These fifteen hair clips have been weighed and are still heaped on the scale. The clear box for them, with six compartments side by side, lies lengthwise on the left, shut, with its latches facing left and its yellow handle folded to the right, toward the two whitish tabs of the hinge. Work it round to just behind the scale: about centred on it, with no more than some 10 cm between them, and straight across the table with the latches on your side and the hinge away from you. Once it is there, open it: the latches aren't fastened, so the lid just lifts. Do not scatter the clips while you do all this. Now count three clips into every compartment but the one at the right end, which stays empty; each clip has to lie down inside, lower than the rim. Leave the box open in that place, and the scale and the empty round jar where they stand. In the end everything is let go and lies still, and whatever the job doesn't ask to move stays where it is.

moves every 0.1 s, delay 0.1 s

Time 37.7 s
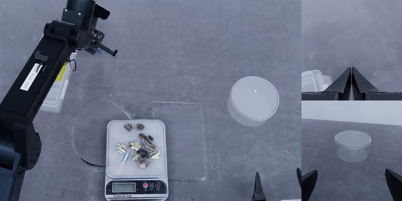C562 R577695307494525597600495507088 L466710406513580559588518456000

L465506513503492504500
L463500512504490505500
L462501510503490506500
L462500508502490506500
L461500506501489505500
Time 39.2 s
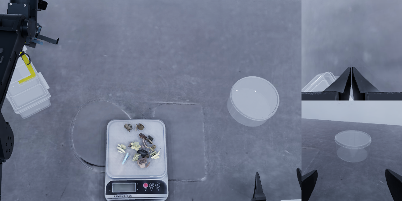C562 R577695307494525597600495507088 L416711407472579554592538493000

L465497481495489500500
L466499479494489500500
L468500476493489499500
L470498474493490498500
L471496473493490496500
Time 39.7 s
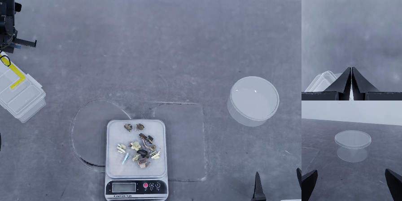C562 R577695307494525597600495507088 L403710399466584542593537503000

L473497472493490494500
L476499470493491493500
L478498469493491492500
L481498468493491489500
L482499467492491487500
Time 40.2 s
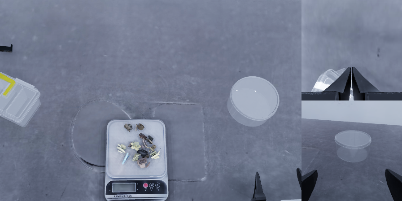C562 R577695307494525597600495507088 L391709386469591528595529512000

L485499466493492484500
L487499467494493481500
L490500466496493484500
L492498465497492489500
L492497466499492496500
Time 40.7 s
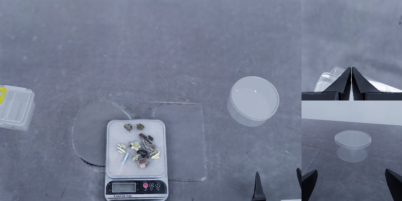C562 R577695307494525597600495507088 L382709368490598515597506525000

L494496469500492499500
L494496468500491501500
L495497466500490502500
L496490479499501502500
L497482493499513502500
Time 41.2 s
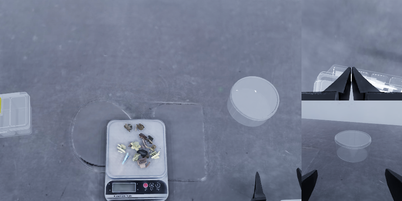C562 R577695307494525597600495507088 L381707355489599513594506534000

L498480496498520501500
L499482495497521501500
L497487491497522501500
L495493487497522500500
L494495484497522500500
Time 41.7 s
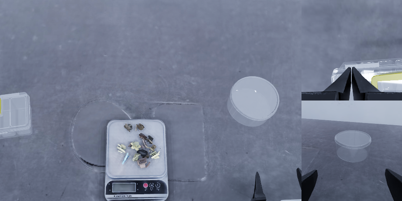C562 R577695307494525597600495507088 L379700353491599513600509501000

L493494484498522500500
L494495484498522500500
L495496484498522500500
L499497490499515500500
L498497491499513500500
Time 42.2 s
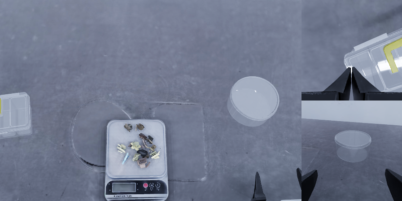C562 R577695307494525597600495507088 L374698346494599512595510471000

L498497490499513499500
L498497489499513499500
L499497492499509499500
L500497493499508499500
L501497493499509499500
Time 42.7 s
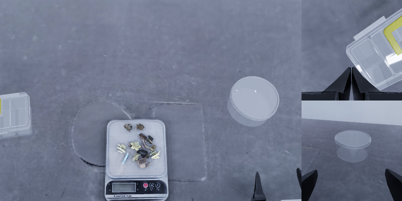C562 R577695307494525597600495507088 L372698344495599512589510456000

L499497492499510499500
L499496492499510499500
L500497493500508499500
L502497496500504499500
L503498498
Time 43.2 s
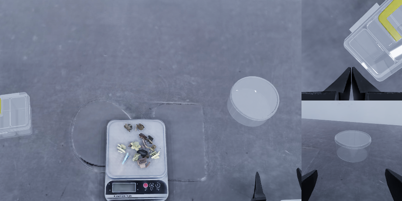C562 R577695307494525597600495507088 L370697341496599511583509446000

L504499498
L503498499
L503498499
L503498499
L503498499
L503498499
L503498499
L503498499
L503498499
L503498499
L502499499
hold
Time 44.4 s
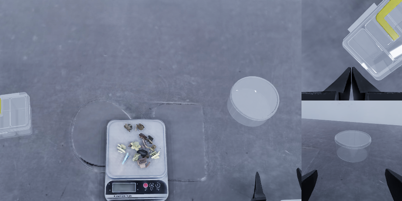C562 R577695307494525597600495507088 L371697341497599511583509445000

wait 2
L499504498499509500540
L497507496498517500540
L496509496498521501540
L496511496498522501527
L495512496498523501514
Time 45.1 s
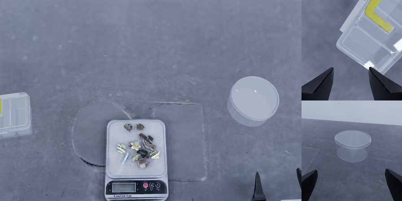C562 R577695307494525597600495507088 L371698340499599510570508429049

L494512497498523501500
L495512497497523501500
L495512496497523501500
L495513495497523501500
L495513495497523501500
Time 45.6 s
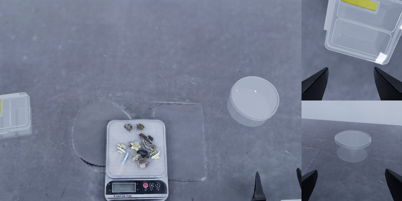C562 R577695307494525597600495507088 L368703339501600508537507407058

L500516497497519501500
L505519498497515501500
L516516501498507501500
L524510503
L531503504500498500500
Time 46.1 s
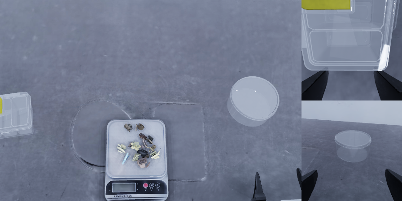C562 R577695307494525597600495507088 L372709338502600504518504402058

L534501504500495500500
L535501504500494500500
L535500505500495500500
L534500506500496500500
L534500507500496500500
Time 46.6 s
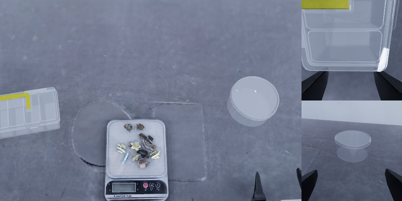C562 R577695307494525597600495507088 L391709341501600505521504402058

L534501507499496500500
L534501508499496500500
L534500507500497500500
L534500507
L534500509
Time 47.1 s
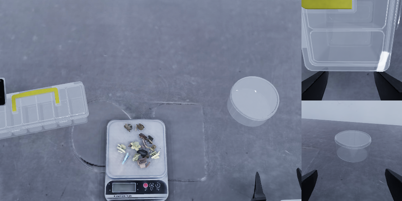C562 R577695307494525597600495507088 L408709344501600504523504403058

L533501510
L533501511500499501500
L533503511
L533502511499500500500
L533502511499500500500
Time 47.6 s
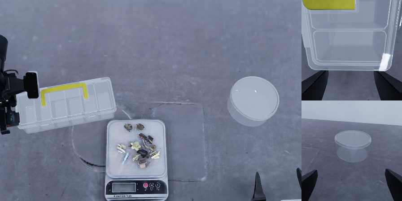C562 R577695307494525597600495507088 L425709350501600505522505403058

L533502510499501500500
L533503510499502501500
L533503510499502501500
L533503511498502501500
L533503511498503500500
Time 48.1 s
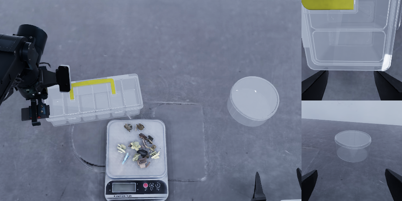C562 R577695307494525597600495507088 L441709355500600505516505401058

L532503510499503500500
L530503508499503501500
L526503507499503501500
L521504506499503501500
L511504503
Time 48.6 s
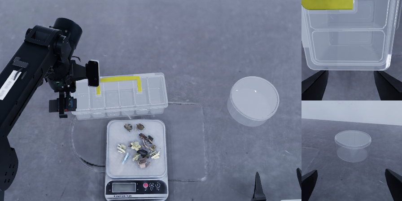C562 R577695307494525597600495507088 L455709360501600505509505401058

L509504502
L509503503499501501500
L510503503
L509504502
L508504502499501501500
